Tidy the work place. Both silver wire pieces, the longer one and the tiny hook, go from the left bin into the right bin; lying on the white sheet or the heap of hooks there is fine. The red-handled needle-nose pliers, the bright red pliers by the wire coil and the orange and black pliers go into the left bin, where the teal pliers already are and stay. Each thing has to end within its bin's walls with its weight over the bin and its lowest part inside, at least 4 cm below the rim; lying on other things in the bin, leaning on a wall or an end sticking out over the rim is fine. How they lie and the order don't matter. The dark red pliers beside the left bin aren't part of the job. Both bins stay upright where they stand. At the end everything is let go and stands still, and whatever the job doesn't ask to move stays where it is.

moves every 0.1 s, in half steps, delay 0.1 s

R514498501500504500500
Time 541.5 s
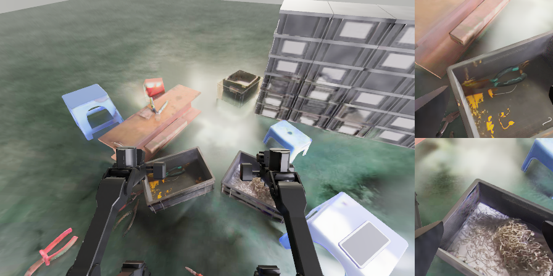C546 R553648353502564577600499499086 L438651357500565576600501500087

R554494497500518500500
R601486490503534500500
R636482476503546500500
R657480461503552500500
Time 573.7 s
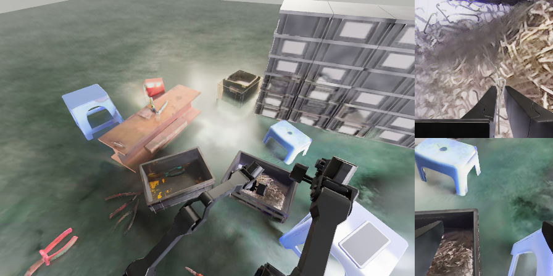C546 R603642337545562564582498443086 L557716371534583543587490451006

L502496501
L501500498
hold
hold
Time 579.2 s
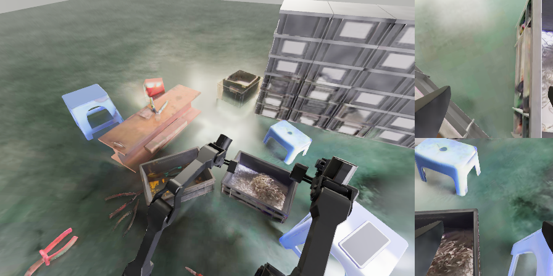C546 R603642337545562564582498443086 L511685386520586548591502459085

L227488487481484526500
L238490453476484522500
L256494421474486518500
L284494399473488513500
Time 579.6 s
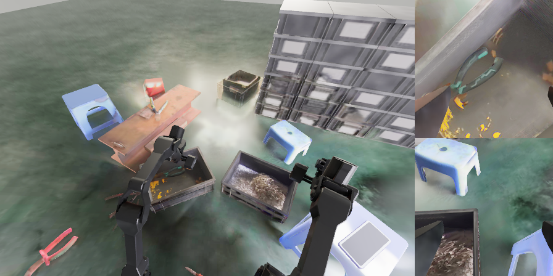C546 R603642337545562564582498443086 L457682381500593536594512469085

L316496386476488510500
L348498382476490505500
L384500388479490502500
L416500402483492500500
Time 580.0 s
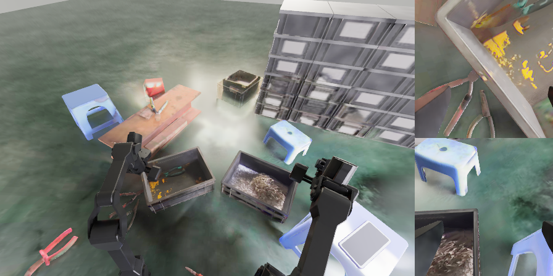C546 R603642337545562564582498443086 L425680362494597521596512474085

L445500426488494499500
L470500453493498500500
L489500482
L500500497
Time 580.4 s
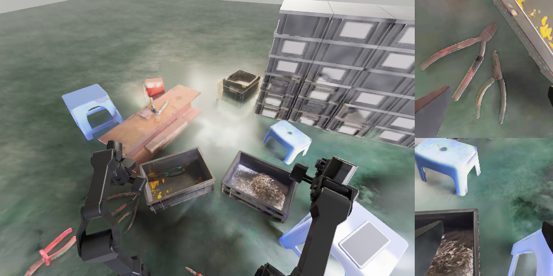C546 R603642337545562564582498443086 L412680346494599512597509476085

hold
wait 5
L494510491
L478534469496506499500
L462564440490510497500
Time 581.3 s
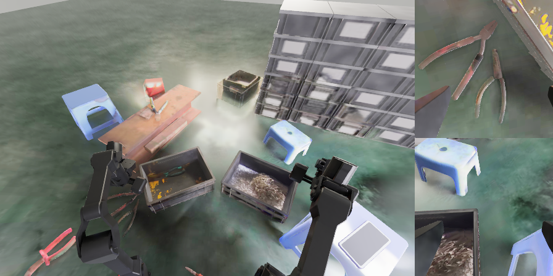C546 R603642337545562564582498443086 L412682345494599511597509476085

L458584418485516497500
L464588410485516497500
L476576418488514496500
L488548445494508495500
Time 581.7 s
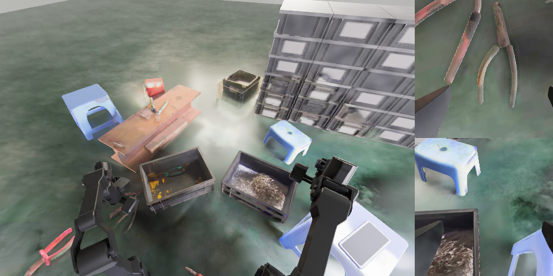C546 R603642337545562564582498443086 L404697329498600503594503466085

L498520476
L501504496
hold
hold
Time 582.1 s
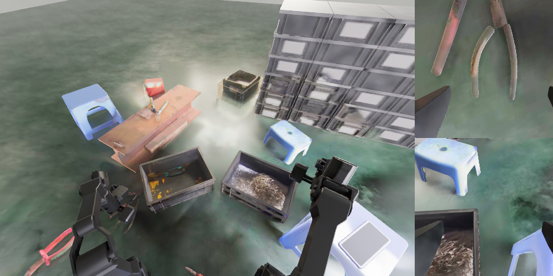C546 R603642337545562564582498443086 L404701324500600501593500464085

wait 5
L499514502
L495542504
L494576501
L495594496500502500500
L499588492
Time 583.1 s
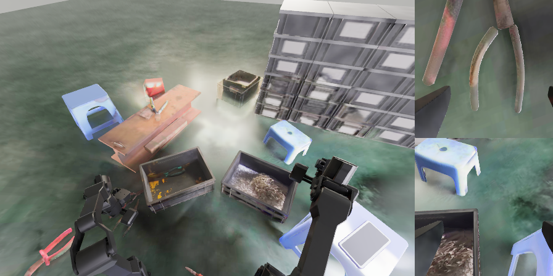C546 R603642337545562564582498443086 L403711324500600501593501464085

L501560491
L501524496
L498504499
hold
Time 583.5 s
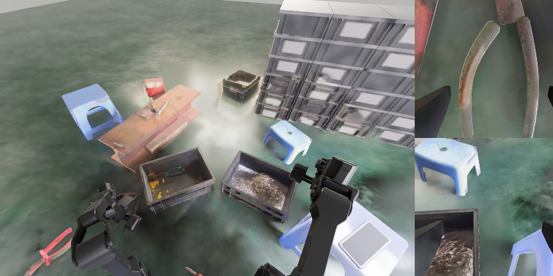C546 R603642337545562564582498443086 L403721322500600501593501463085

hold
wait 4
L500500500499500502460
L500500500500500500460
L500500500500500500460
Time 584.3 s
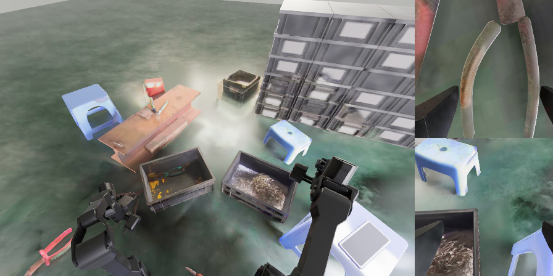C546 R603642337545562564582498443086 L403721322500600501593501463071

L502500501500500500460
L500500500499500502460
L500500500500500500460
hold
